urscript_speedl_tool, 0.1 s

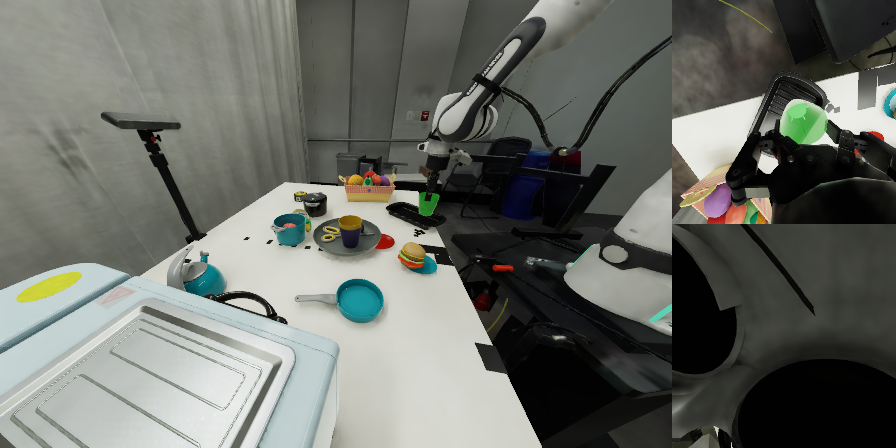R 378 277 726, 0 100 0, -44 0 -90, 79. Camera 399, 0 49 87, 100 0 0

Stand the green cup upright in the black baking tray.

speedl(in_tool([0.000, -0.014, 0.061, 0.00, 0.00, 0.00]), a=5)
rq_move(143)
